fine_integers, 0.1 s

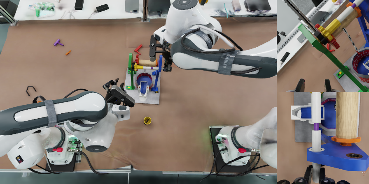R 343 -104 290, -6 0 -100, 99 -9 -6, 14. L 265 143 280, 88 -11 -46, -41 -68 -61, 31. Camera -10 28 930, 33 2 -94, 0 -100 -3
34261,-10410,29042,-22918,-20862,749,1356,26538,14254,28044,-22059,10499,-14074,3064

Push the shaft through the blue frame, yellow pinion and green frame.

34487,-10588,28838,-22112,-20342,1820,0,26538,14236,28062,-22067,10502,-14079,3000
